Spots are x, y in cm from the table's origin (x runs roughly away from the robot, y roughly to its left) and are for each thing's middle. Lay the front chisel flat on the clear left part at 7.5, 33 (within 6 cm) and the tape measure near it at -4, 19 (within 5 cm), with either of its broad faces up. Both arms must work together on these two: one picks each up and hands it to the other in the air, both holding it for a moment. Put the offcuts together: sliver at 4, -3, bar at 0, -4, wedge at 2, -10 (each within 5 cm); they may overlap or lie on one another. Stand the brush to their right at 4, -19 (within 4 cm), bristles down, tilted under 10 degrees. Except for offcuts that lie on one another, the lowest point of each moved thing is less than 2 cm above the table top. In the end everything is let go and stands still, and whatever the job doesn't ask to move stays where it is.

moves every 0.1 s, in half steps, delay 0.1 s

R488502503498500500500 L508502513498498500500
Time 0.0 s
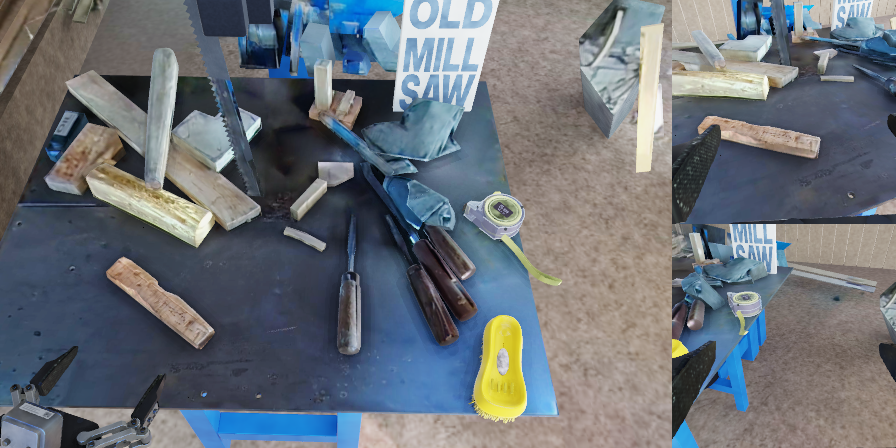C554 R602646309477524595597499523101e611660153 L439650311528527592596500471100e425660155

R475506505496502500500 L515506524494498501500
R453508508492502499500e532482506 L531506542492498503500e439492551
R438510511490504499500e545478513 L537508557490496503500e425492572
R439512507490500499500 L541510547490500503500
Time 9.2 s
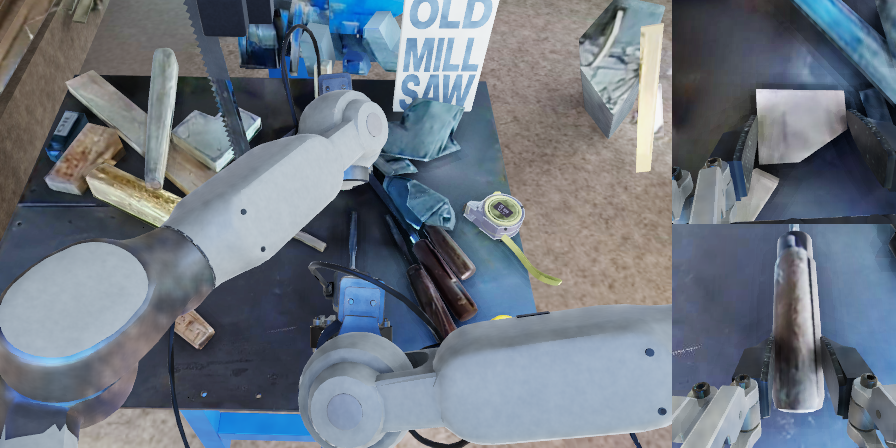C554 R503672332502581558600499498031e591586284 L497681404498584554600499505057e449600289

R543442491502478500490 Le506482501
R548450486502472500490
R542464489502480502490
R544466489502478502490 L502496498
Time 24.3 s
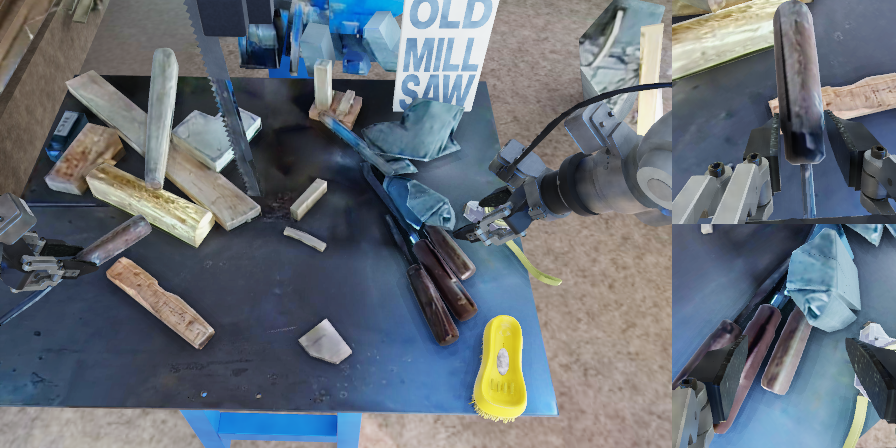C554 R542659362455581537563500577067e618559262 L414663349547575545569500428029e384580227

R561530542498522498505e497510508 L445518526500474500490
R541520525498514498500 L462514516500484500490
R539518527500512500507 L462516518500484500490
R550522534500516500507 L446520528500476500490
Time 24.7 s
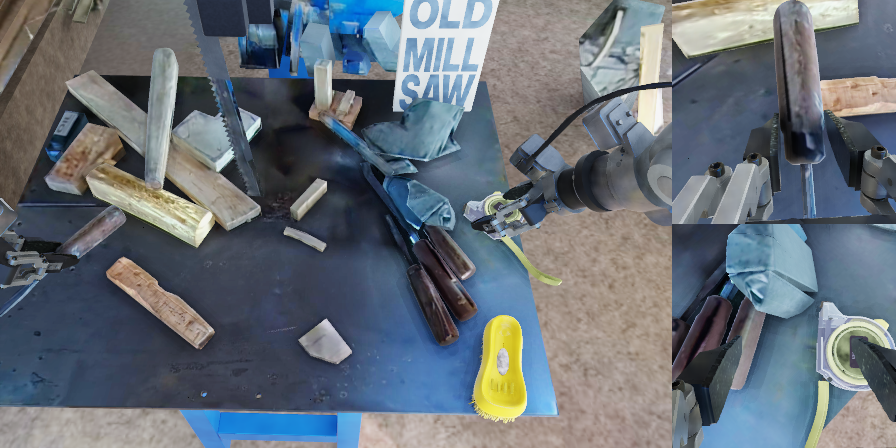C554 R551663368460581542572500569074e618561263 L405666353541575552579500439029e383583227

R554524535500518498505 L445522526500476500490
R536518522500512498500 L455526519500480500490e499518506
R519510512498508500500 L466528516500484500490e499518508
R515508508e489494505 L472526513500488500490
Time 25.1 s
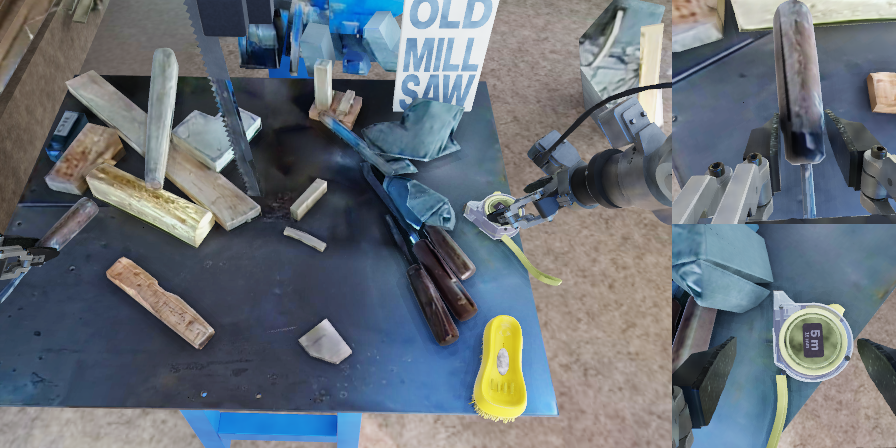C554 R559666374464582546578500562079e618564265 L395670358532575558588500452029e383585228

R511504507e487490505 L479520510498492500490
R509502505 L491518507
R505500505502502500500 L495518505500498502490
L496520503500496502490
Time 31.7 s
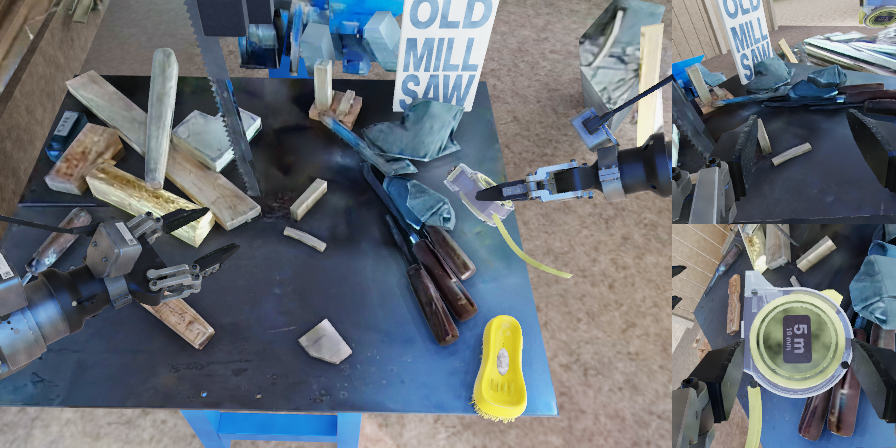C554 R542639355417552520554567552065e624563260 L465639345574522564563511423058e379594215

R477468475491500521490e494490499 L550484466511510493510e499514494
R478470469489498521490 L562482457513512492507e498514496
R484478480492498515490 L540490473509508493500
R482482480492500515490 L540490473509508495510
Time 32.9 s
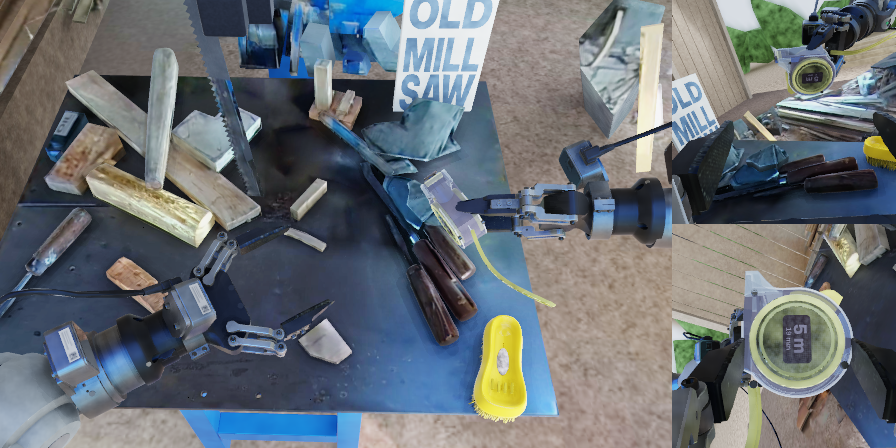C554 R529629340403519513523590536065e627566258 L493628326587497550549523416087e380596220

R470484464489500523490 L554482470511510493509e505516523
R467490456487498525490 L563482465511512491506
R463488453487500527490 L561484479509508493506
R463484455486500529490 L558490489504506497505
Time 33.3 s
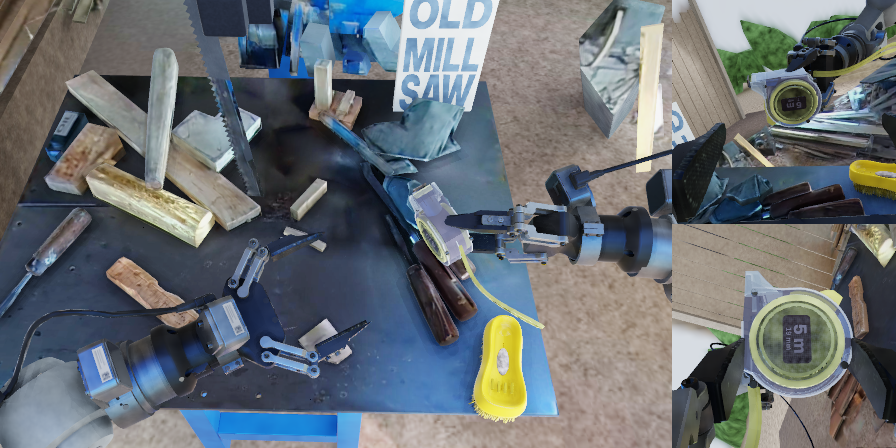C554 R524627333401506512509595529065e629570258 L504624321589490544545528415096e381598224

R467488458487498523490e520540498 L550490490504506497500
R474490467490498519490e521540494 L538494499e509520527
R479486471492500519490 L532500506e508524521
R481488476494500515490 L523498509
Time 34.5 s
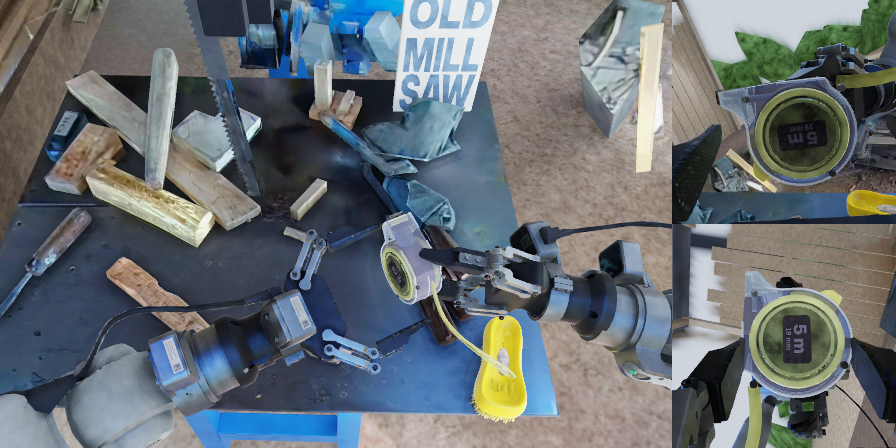C554 R515624321402483513485597517065e635583257 L517623322590487541543530415100e384603235

R500494500e509516493 L504502502
R500494500e511518491 L504502500
R500494498 L504502500
R498496498
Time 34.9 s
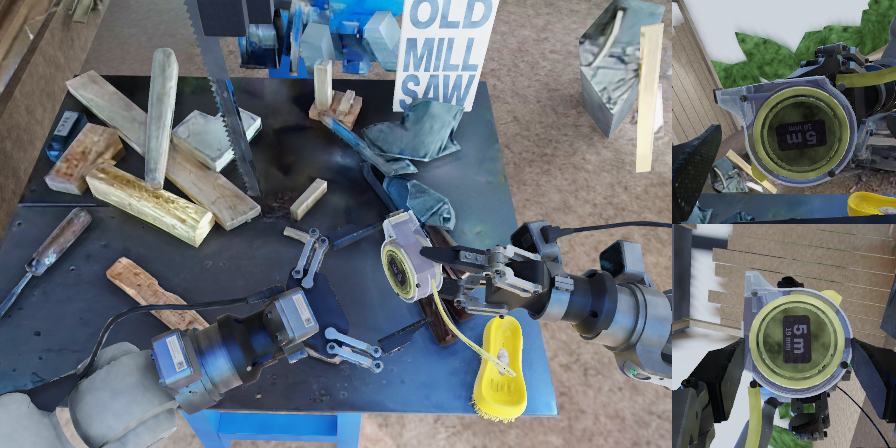C554 R515623321402482513485597517065e636584256 L518622322590487541543529415100e385604235

hold
hold
Le500512500
Le500512498
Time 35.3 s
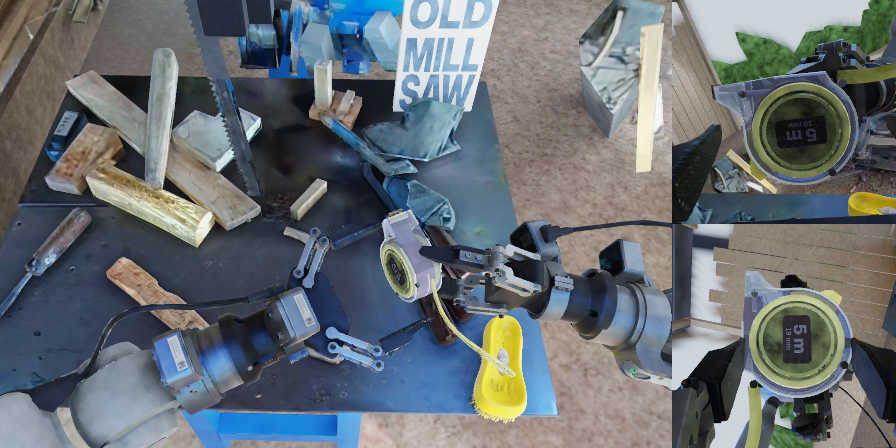C554 R515623321402482513484597517065e636584256 L518623322590487541543529415100e385604235

hold
hold
hold
hold
hold
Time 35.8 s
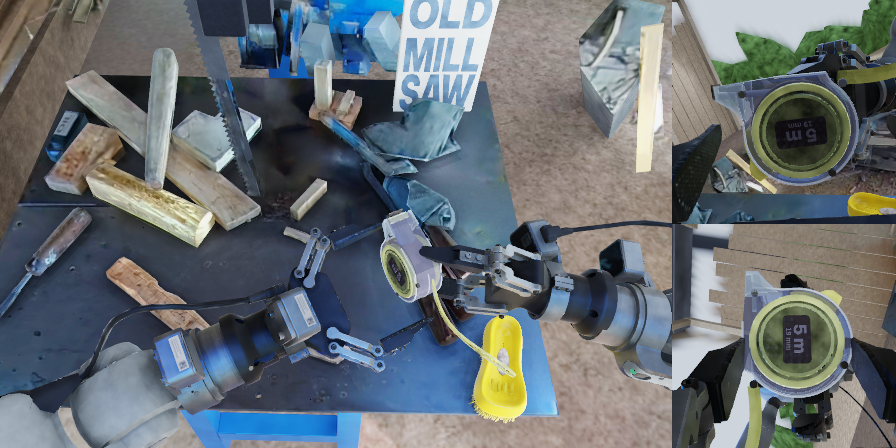C554 R515623321402482513485597517065e636585256 L518622322590487541543529415100e385605235

hold
hold
L500500502500502500460
L500500502500502500460
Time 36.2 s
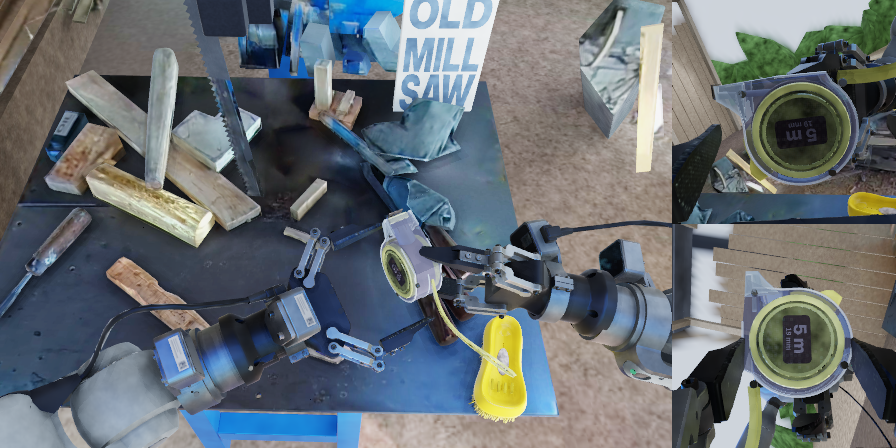C554 R515623321402482513485597517065e636585256 L518623322591487540542529414095e385605235

L500498504500500500460
L502498496502502500460
L505498495502502500460
L505498495500502500460
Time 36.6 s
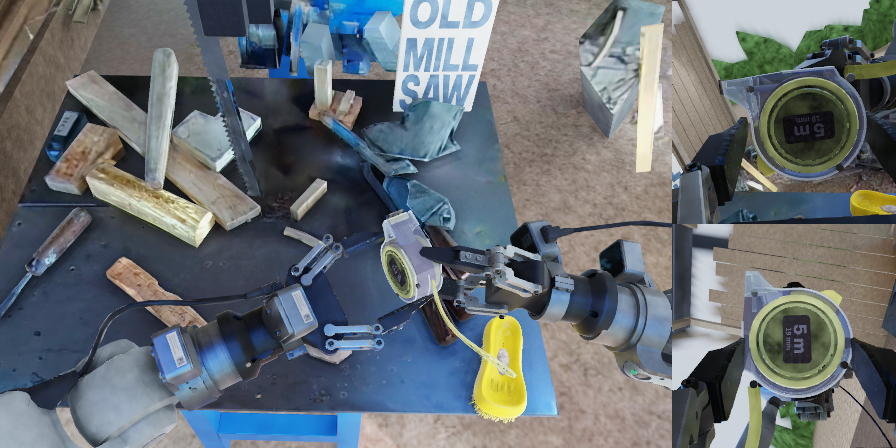C554 R515623321402482513484597517065e637585256 L517623323590487541543529415070e385605235

L505500495500502500460
L503500494
L502500496
L502500496
L502500496
L502500496
L502500496
L502500496
L502500496
L502500496
L502500496
L502500496
L502500496
L502500496
R500502500500500500524 L502500496
R500502500500500500524 L502500496
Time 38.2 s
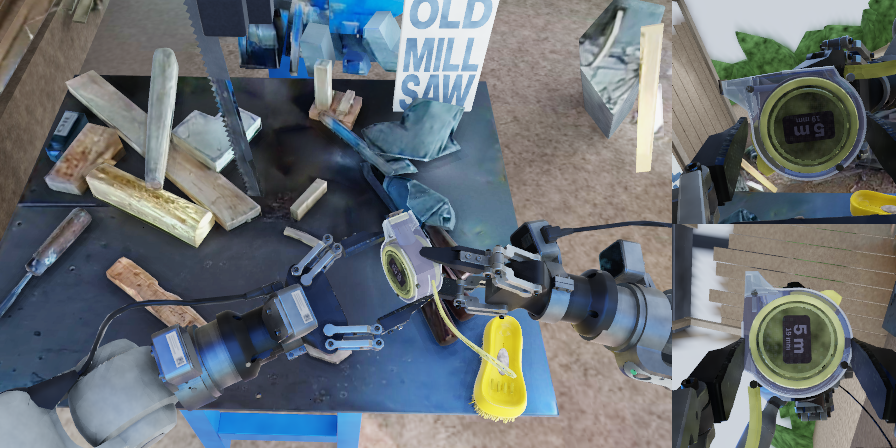C554 R515623321402482513484597517065e637585256 L518623323591487540542529414070e385605235

R500500500500500500520
R500502500500500500506 L490498513
L493498511
L495498507
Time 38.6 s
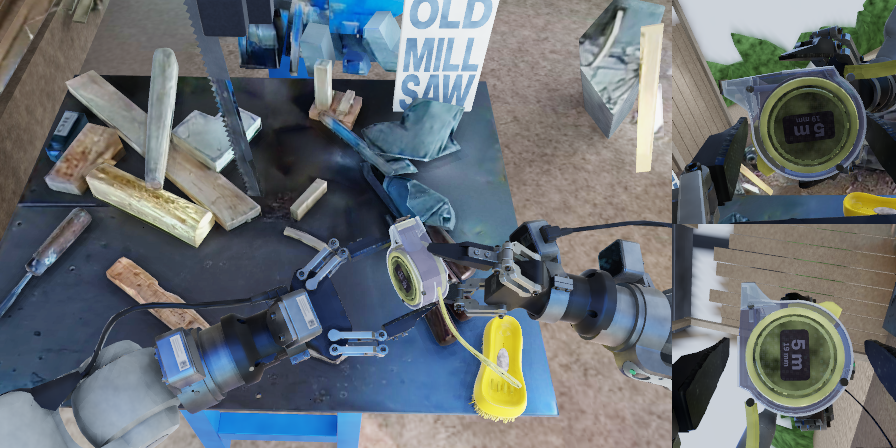C554 R515623321402482513484597517087e636585256 L519623322591487539541529414070e385605235

L498500504
R508502501 L490498499
R516502504 L483498494
R533506510 L467498486
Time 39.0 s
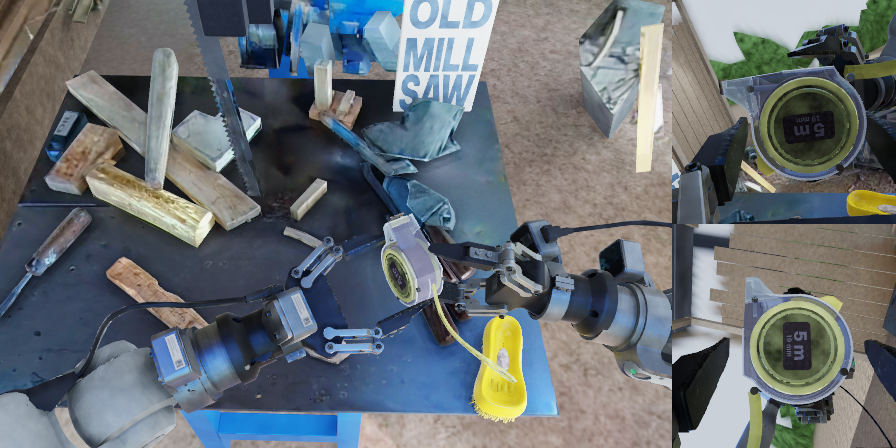C554 R515623321402482513484597517087e637585256 L517623322591487540542529414070e384605233

R543510513 L456500479498500502490
R534518522505500493500e509510491 L443512485493496509490
R519522524510498485500e500506500 L437522490488496517490
R510510519507498491500 L458514495493498511490
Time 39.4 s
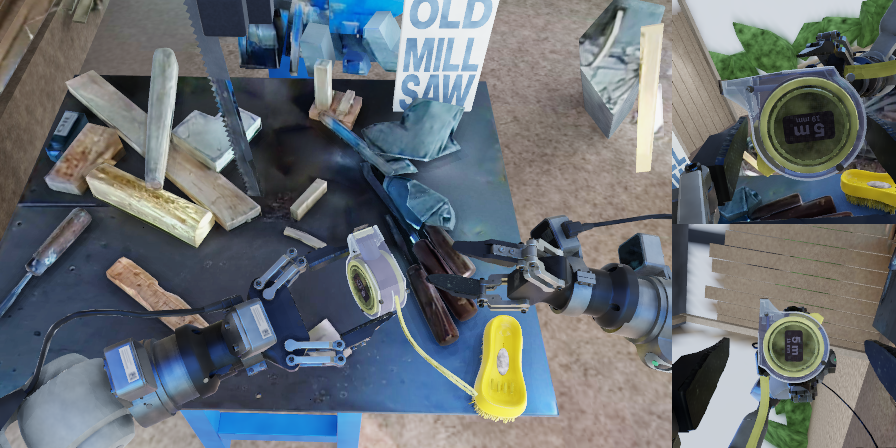C554 R522626324402485511487597519087e638586255 L507625319591493542542528414070e381603224

R495514522510498487500 L458514501490496513490
R483524524515496480500 L447528502483496520490
R483520524515496480500 L445520507488494519490
R483518526517496480500 L447520508488496519490
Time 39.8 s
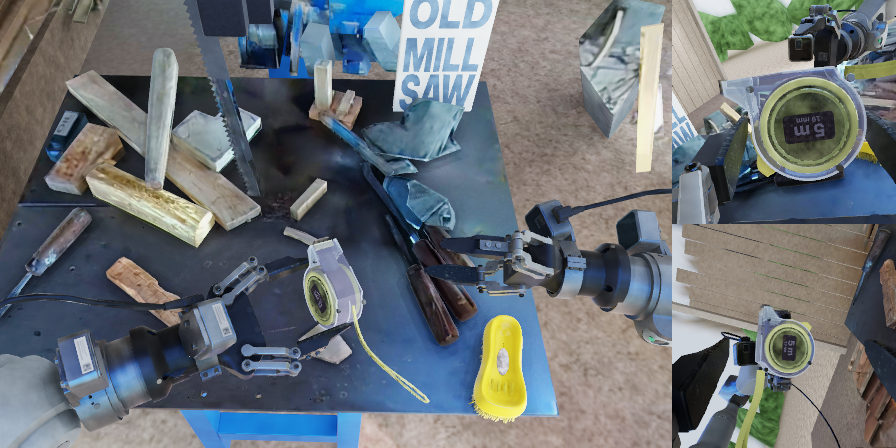C554 R520630328400496508498596526087e635584258 L497630319589508544541525412070e379600214

R478524530517494478500 L441528507485496522490
R481520528515496480500 L442522511488494519490
R481520528517496480500 L442522509488494519490
R479524528517496478500e460470527 L439528507483494522490
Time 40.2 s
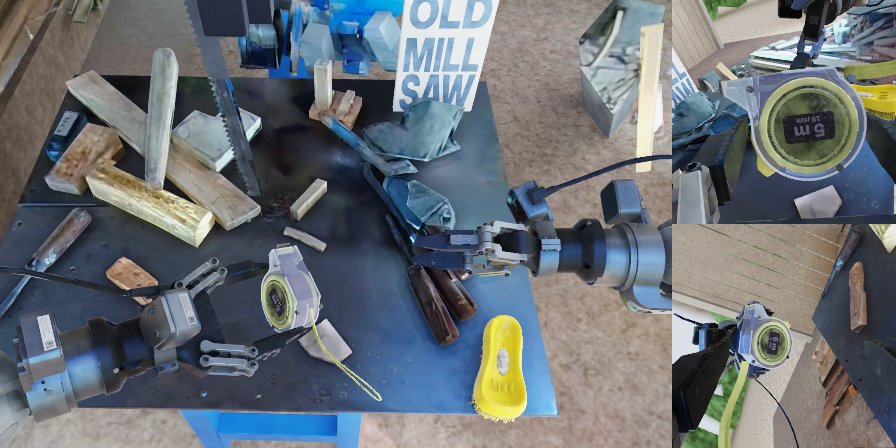C554 R516635333401510505511592537087e630581262 L485636320586526545540521411070e378599208

R481522526515496480500e461470525 L442522509485494520490
R483524526515496480500 L444520509488496519490
R482528530517496476500 L439528509485494522490
R481522526517496480500 L441524509487494521490
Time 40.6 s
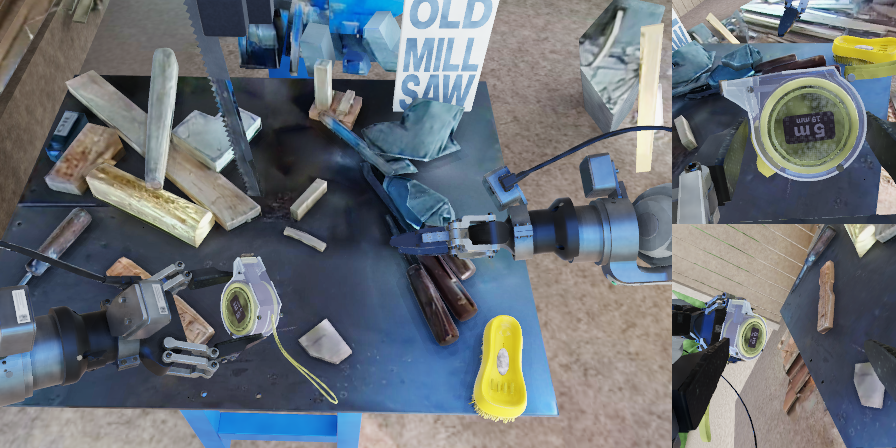C554 R512640338403525504523585547087e622577267 L473643321579544543540517410070e378599205

R481518528517496480500 L445520507488496519490
R480526530517496476500 L439528509483494522490
R481520528515496480500 L444524511486494518490
R483522526515496480494 L446522510488496519490
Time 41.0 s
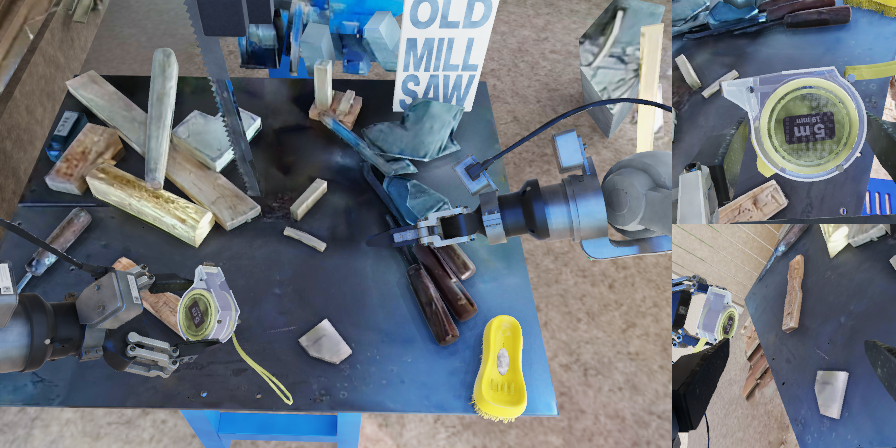C554 R507645343408539504534574558087e615573271 L461649322569560540542513410070e378598206

R483528528517494478494 L439528507483494522490
R481520526515494480500 L446522510486494518490
R482522530515496480489e452476514 L446522510488496519490
R480526530517496478490 L439528507483496522490
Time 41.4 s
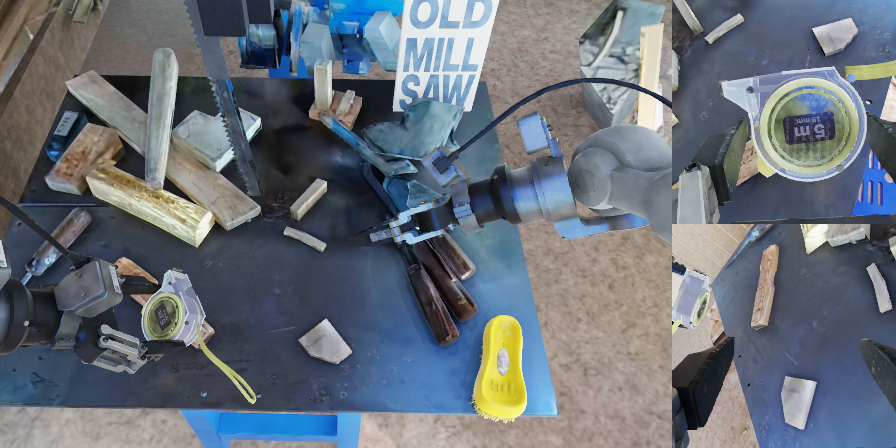C554 R503651349415552505542562566080e607570275 L449655323558574535543509410070e378598209

R483522526517496480493 L444524509486494518490e503514529
R483522526517496480489 L446522512486494518490e504516531
R482526530517496476490 L441532505483494520490
R481520524515496480493 L449526508486496518490
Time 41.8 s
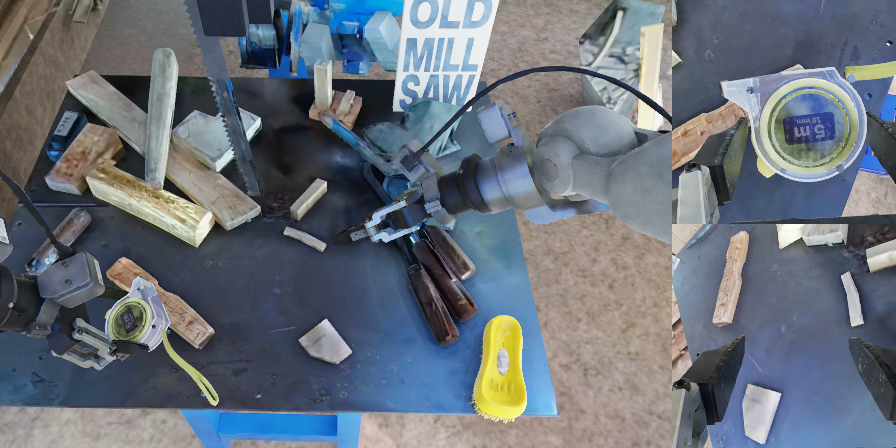C554 R498657355425565510549545575064e596567278 L435661324542586527545506411070e379600216

R483520526515496480488 L445526505484494518490
R482526530517496476490 L441530507483494522490
R481522526515494480493e469506510 L445528507486494518490
R483520526515494480488e473512511 L455528507486496514490
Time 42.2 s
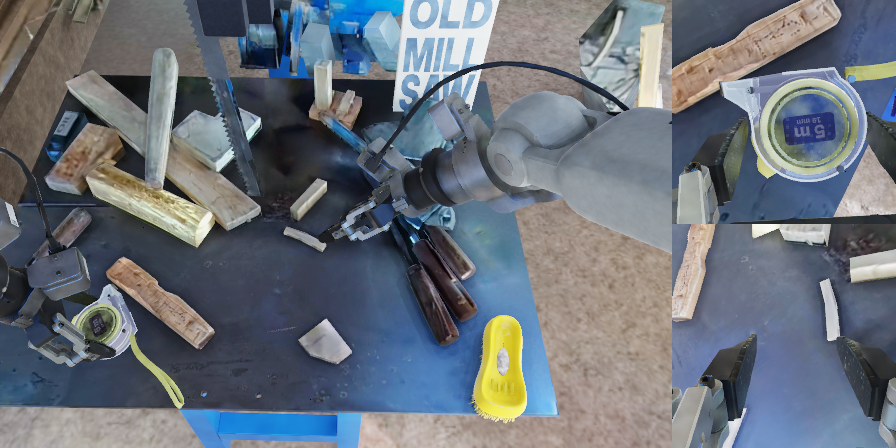C554 R494661359434573515551530580054e588565280 L424666325530593519547503412070e380600222

R480522530515498480489 L457532505488496515490
R475518521514496484493 L465530504490496513490
R488512513509496489500 L480518502493496507490
R494514513507498489492 L490518501496498503490
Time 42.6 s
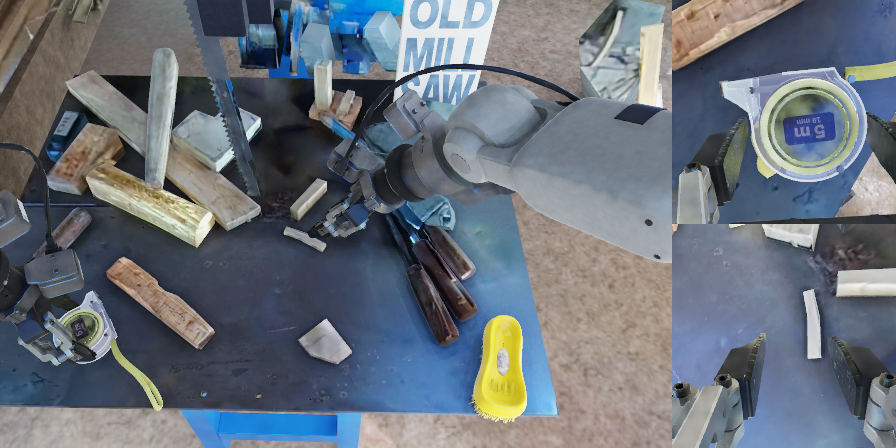C554 R490665364443580521551515584044e581567281 L416672326520597512549501413070e382600227

R494516517508498487492e489516507 L494522501e501486508
R490514513507498489494e493520509 L494524499498500504490e501484506
R489508511507500495500 L490518499
R491508509505498493500 L494514501
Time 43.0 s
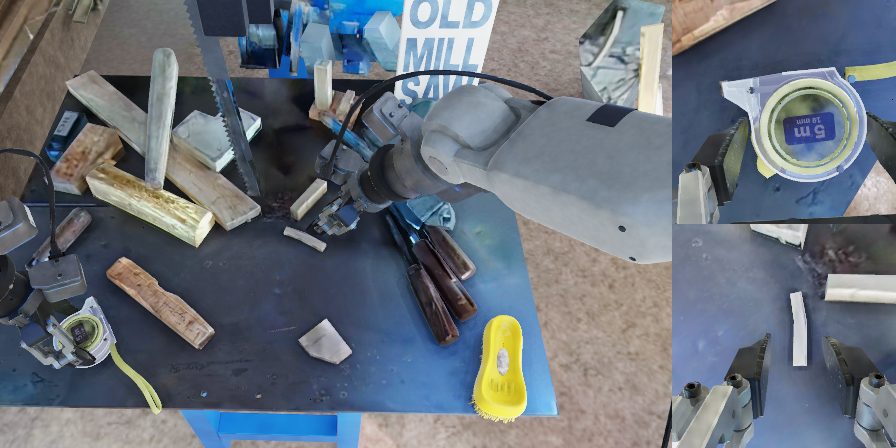C554 R489668367449583524552507585036e578568282 L415676326519598511550500413070e382598228

R493506505503498494500 L496512500
R497506508503500494500 L500514498
R499510510505500493500e500514504 L500516498
R495510507505498493500e499516506 L500518498e501488506
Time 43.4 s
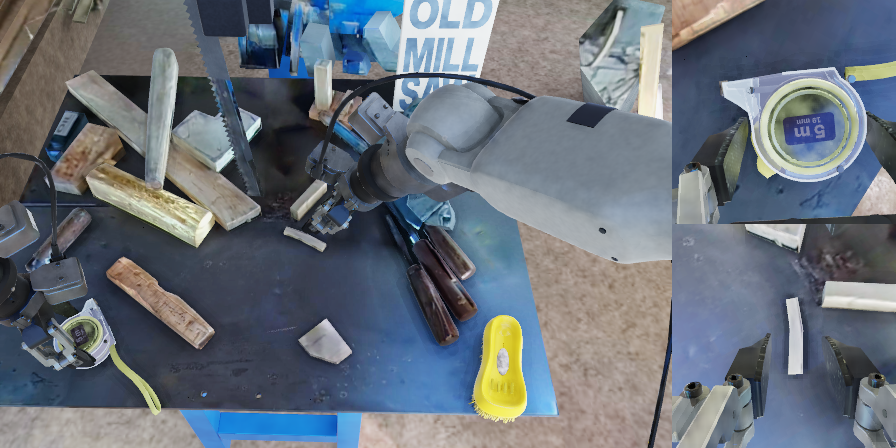C554 R488669369454585527551500586036e575569283 L414678326518598511550501413070e382598228

R494504501 L500512498e501488506
L498504500
hold
hold
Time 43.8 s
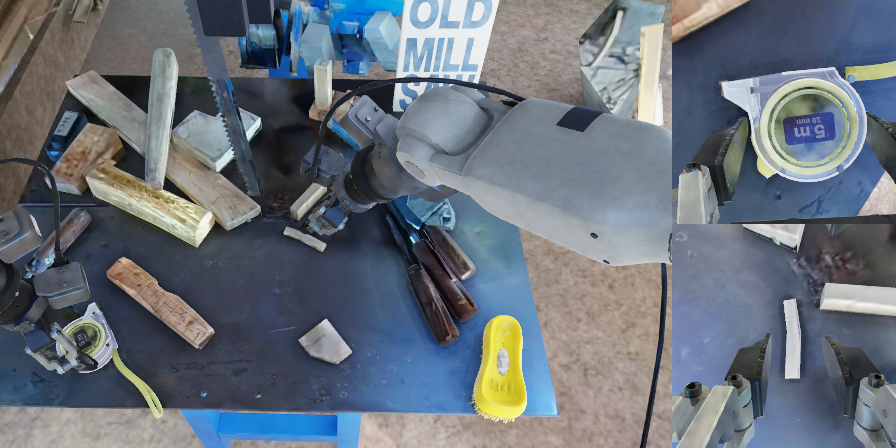C554 R487670369454585527550500586036e575571284 L415680326519598511550500413070e382597229

hold
R498506502 L500500500498500502520
R496512502 L500500500498498502520
R494526501 L500500500500498500517
R492536503 L498502498500500500506
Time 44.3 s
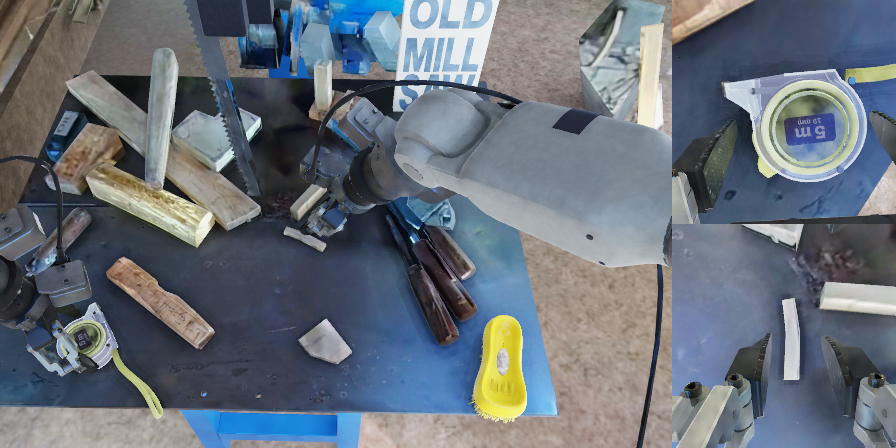C554 R486672369454585527550499586036e575573284 L415679326518598511550500414088e382597229

R492540503e503538510 L500496498
R492538503e505540511 L500488498e502484502
R492524501 L500472500e500478500
R496514502 L498466502
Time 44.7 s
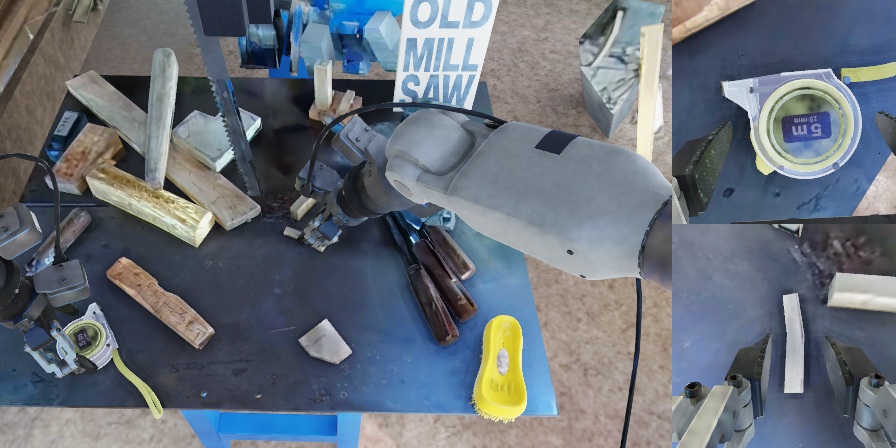C554 R485679370455585527550499586036e574578286 L415678325518598510550500413089e382596229

R498506502 L500474502
R498504500500500502464 L500480502
R498502500500500500464 L500480500
R500500500500500500476 L500480502
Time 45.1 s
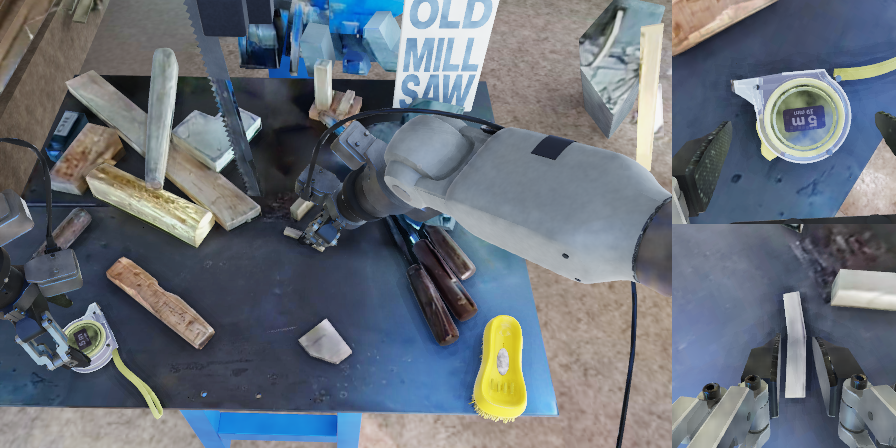C554 R485680370454585527550500586018e574580286 L414673326518598510550500413089e382593229

R500498500500500500488e508508501 L500482502
R500500500500500500488e510508501 L500484502e502478500
R498500500500500502488 L500484502e502474500
L496484502
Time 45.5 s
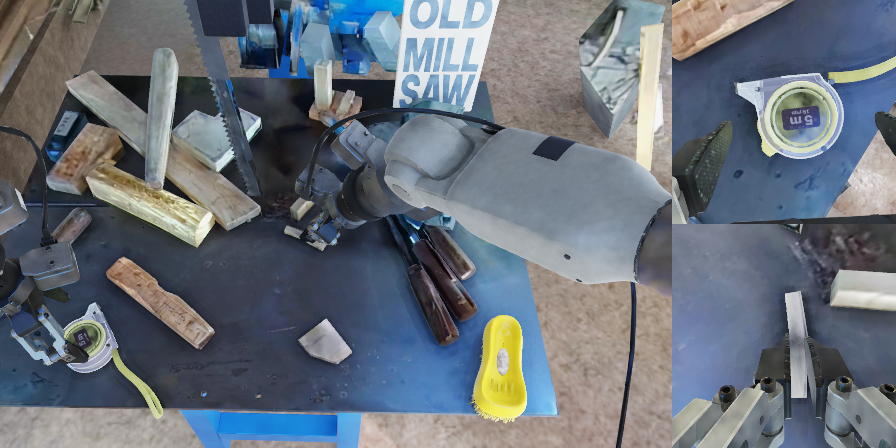C554 R485680370454585527550500586013e575581286 L415669326518598510550500413089e383591229

L498490502
L500496500
hold
hold
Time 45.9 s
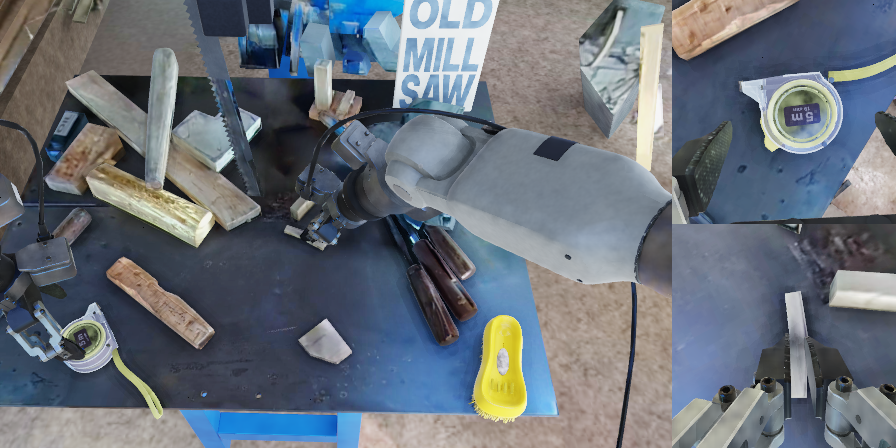C554 R485680370454585527550500586013e575581286 L415668326518598511550500413089e383590229

hold
R500494498
R500486498
R498470500
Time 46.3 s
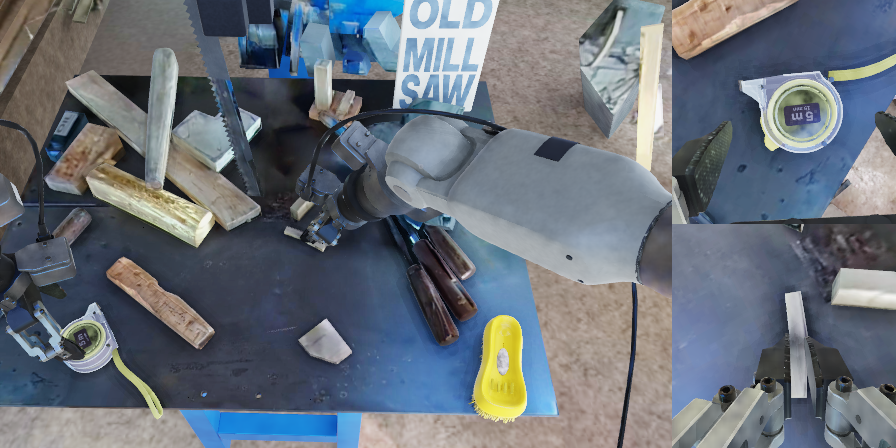C554 R485680369454585527550500586013e576580286 L415668326518598511550500413089e383590229

R496456498
R490456479502508500490
R484460462502514500490
R474478434498516500490
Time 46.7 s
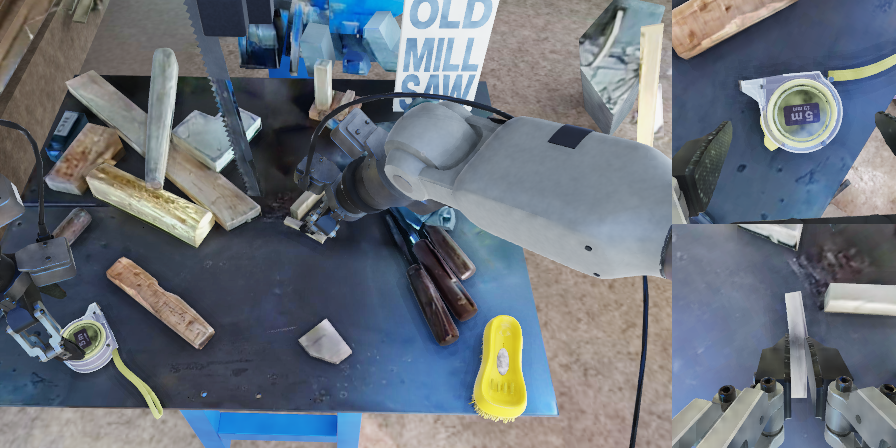C554 R485673368456585530555499584013e578576285 L415668326518598511550500413089e383590229

R471490426498518500490
R473498426500516500490
R470500428500516502490
R473502426500518502490
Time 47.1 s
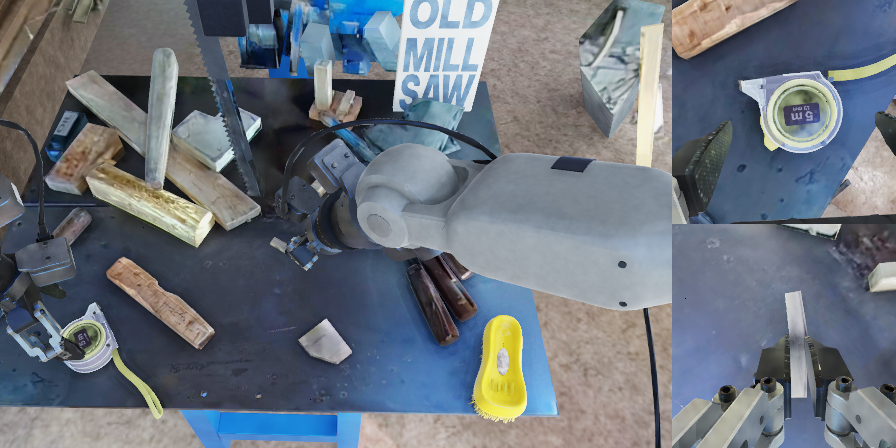C554 R480671355461585536566499575013e582572283 L415668326518598511550500413089e383590229

R473502426500518500490
R480502449498508500490e502508502
R483508460500506500490e501518506
R490516467500512500490
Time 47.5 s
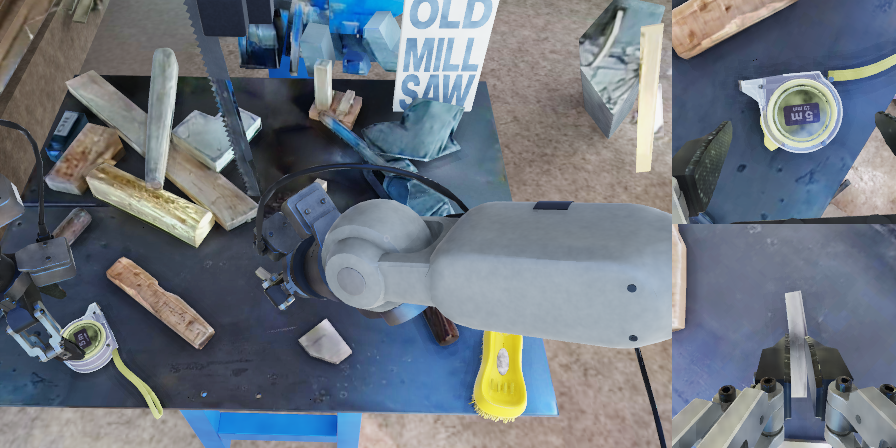C554 R476671344465584540574499567013e582571283 L415668326518598511550500413089e383590229

R483518456498508500490
R485512470500506500490
R492514483e503532508
R495518487500502500490e509540509
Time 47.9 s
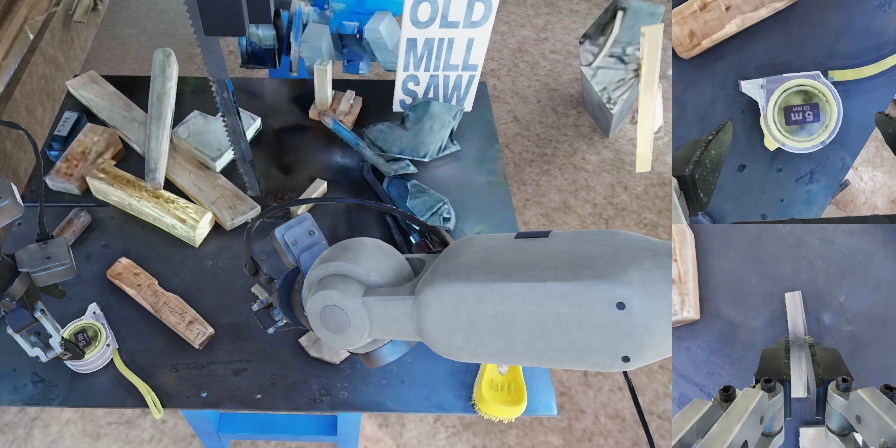C554 R474674338467584543578499562013e581574284 L415668326518598511550500413089e383590229

R497520490
R495514491498502502490
R497510496
R498512498e503526506
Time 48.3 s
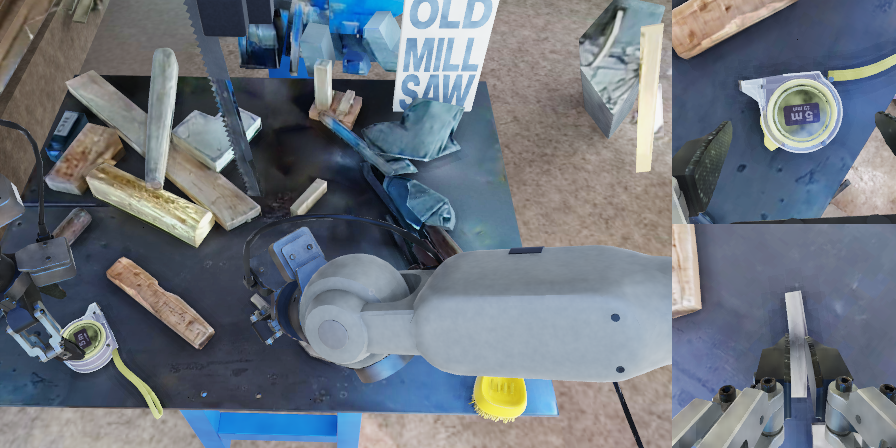C554 R474678336468585542579500561013e582579285 L415668326518598511550500413089e383590229

R500514500e505532507
R500512500
R500504502
hold
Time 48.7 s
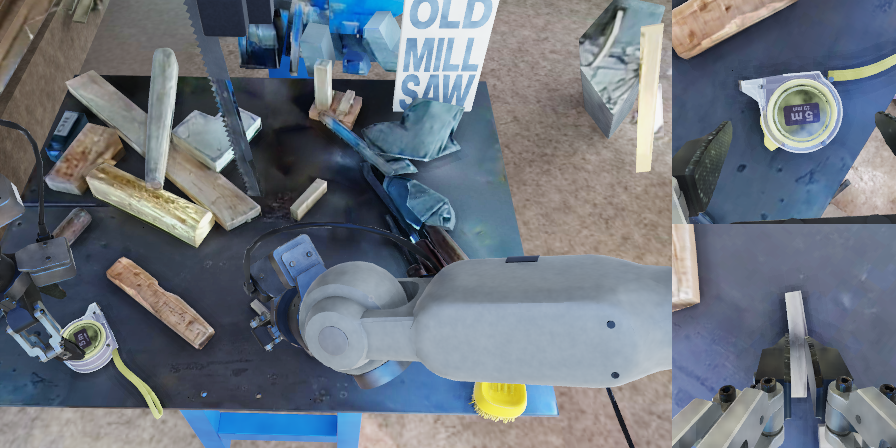C554 R473680336467585542579500561013e583583286 L415668326518598511550500413089e383590229

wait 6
R500500500500502500515
R500500500500502500515
R496500498500500500512
hold
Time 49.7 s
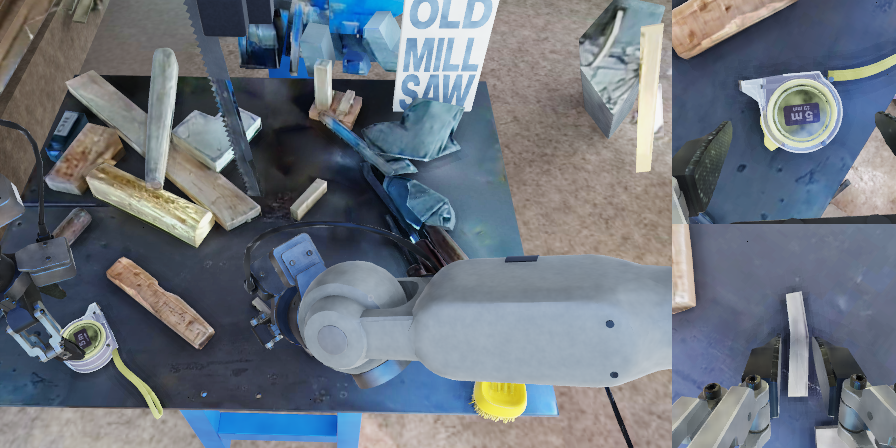C554 R473680336468585543579500561026e583583286 L415668326518598511550500413089e383590229

hold
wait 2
R500494500 L509500509500498498500
R500486500 L518500516502496498500
R504472500 L536502533504494497500
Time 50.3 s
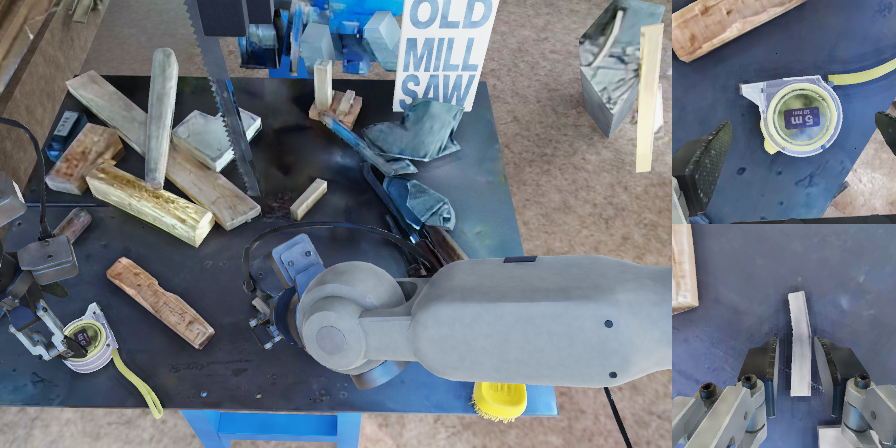C554 R473679336468585542580500561026e583583286 L416668327518598511551500414089e383589230

R508462499 L551502542507492493500
R506470501502502500500e514500498 L537502531504496497500
R517476496502506500500e520506498 L527502529502494498500
R528482487500510500500 L545502542505490495500
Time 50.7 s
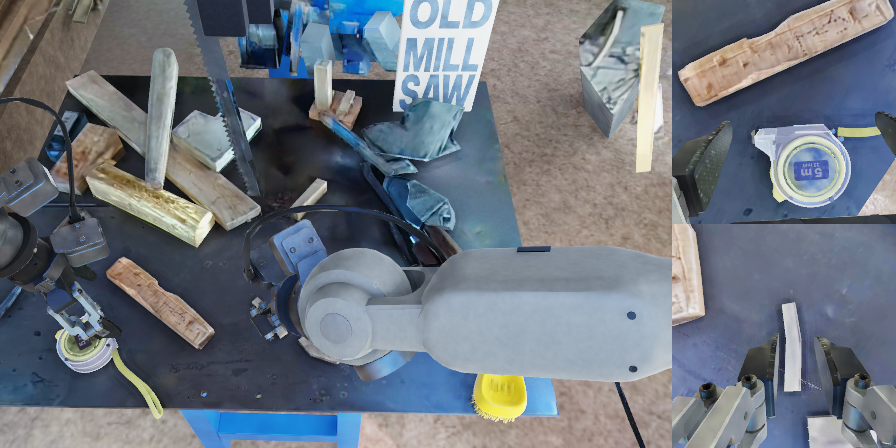C554 R475673336469584544581499559026e585581285 L426668335523596516556500417089e386584235

R534478488500512500500 L547502546506492497500
R519482492 L523502527
R533488490500510500500 L527502527502494498500e519476524
R558492485500518500500 L543504541505490495500e526472533
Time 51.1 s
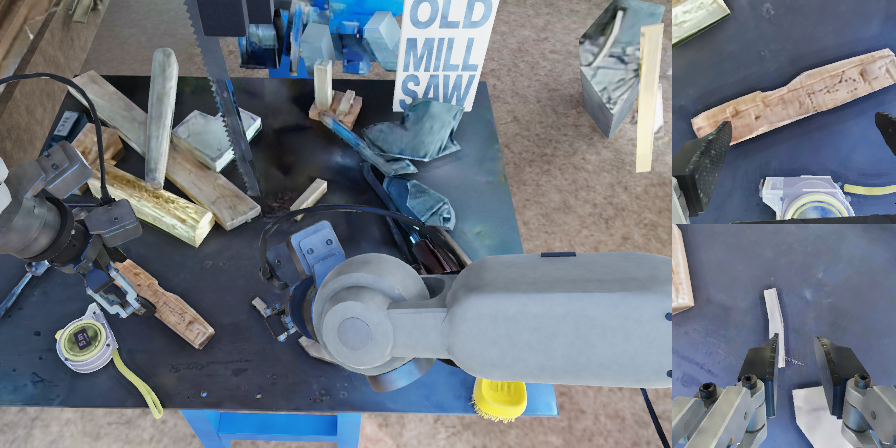C554 R481670335472584546585499553026e590580284 L433668341524595520559502419089e389579240

R567492482500520500500e554518488 L553502547507492495500
R538496484500510500500e535524494 L527502527504494497500
R535498480500512502500 L529504526502494496500e519484524
R556496483500520500500 L544502540505492495500e528480534
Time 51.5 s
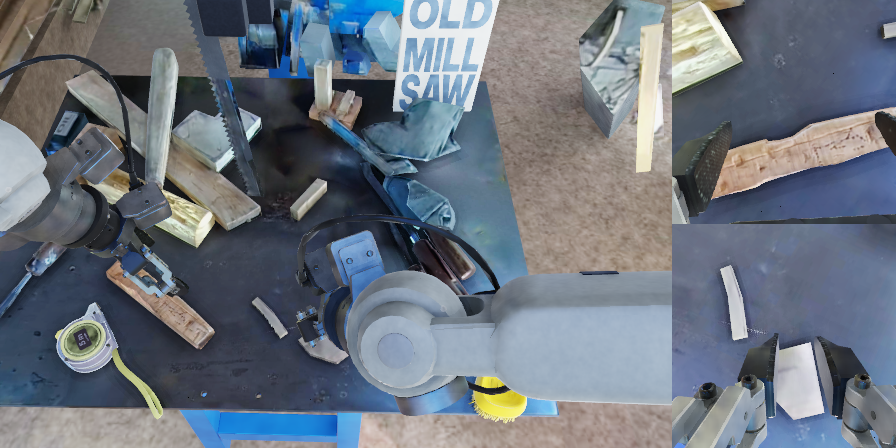C554 R492669332478584549591499542026e598582282 L442668349527593524564502423089e393576246

R569496478500522500500 L549502546506492497500
R546496485500512500500e535520490 L530502532504494497500
R546498483500512500506e535524490 L533506528502496496487
R558498483500520500506 L543502541505492495487e530484534
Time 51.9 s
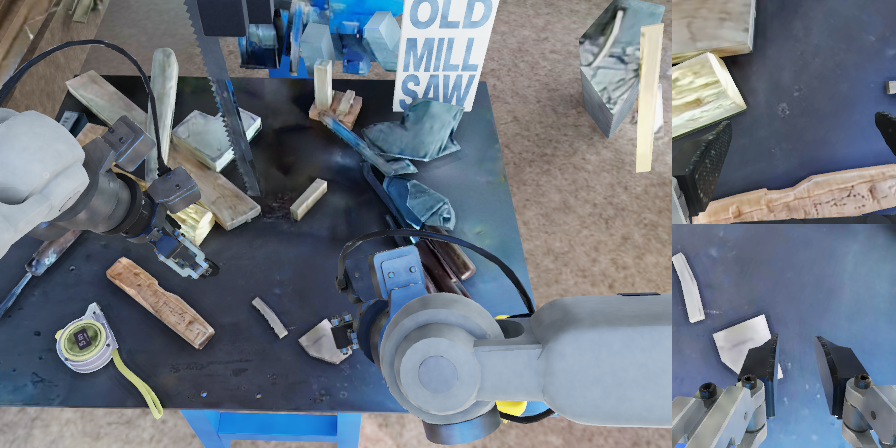C554 R504668330485584552596499529027e605583279 L450668356528591529568502426087e398573252

R567498478500522500500 L555502545507492493490e538480539
R544496483500512500500 L528502532504494498500
R546496483500514500511 L528504532504494498486
R560496483502520500511 L543504541505492495487
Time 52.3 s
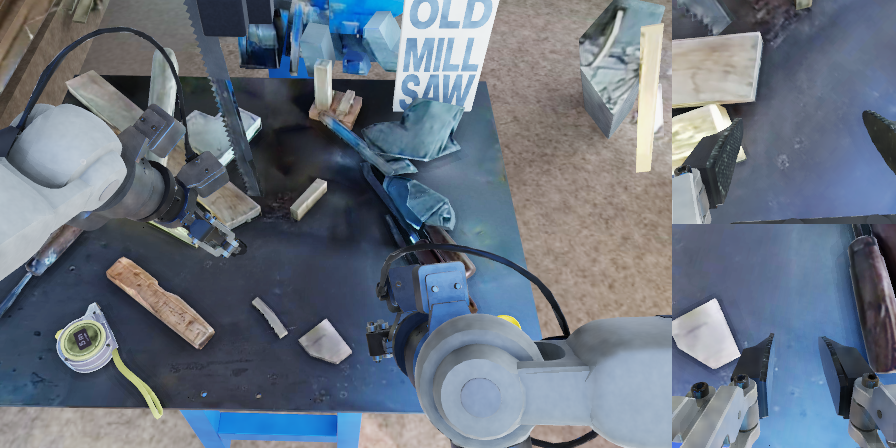C554 R515668327492584553599500516033e612584276 L459668364530589534571502430074e404571258

R571496480500522500508 L555504543505492493491e540490537
R546498485500514500500 L534502532505494495500e537478527
R546496487500514500514 L528502532504494498486
R562496483500518498514 L537500543506490497486
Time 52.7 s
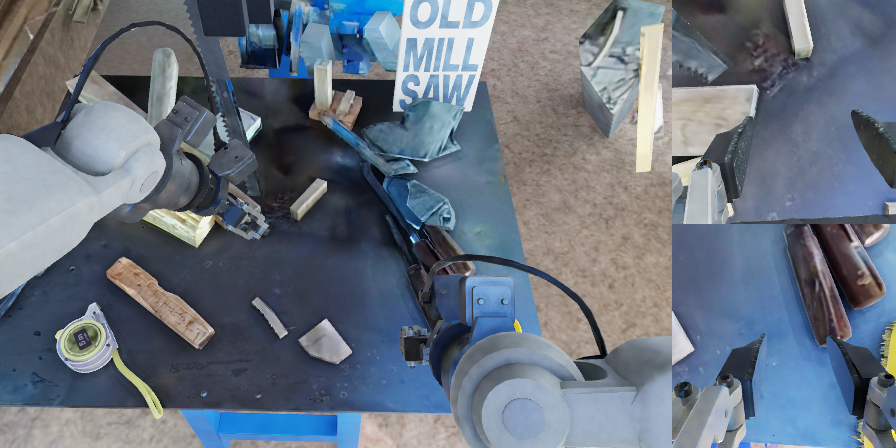C554 R528667323500584554600500501046e618584272 L468669372532587539576501435059e411570265

R569496482500520498509 L553502545507492495490
R546498485500514500500 L537504531505496495500e535492524
R538498488502512500510e514476484 L527502527502496496490e536486520
R538496488502512500510e512470483 L519502526502494498490
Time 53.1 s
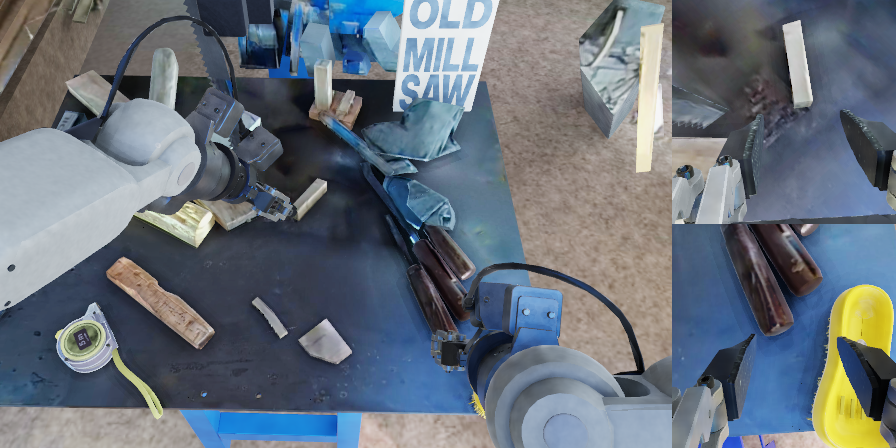C554 R538667321506584554599500489057e623584269 L477669378534584542578500438048e416570269

R537496490500510498507 L523500527504494497493
R531498494500508498500 L520504519
R523498495500508500500 L518502516502498498500e527488513
R517498494 L514498514e529482510
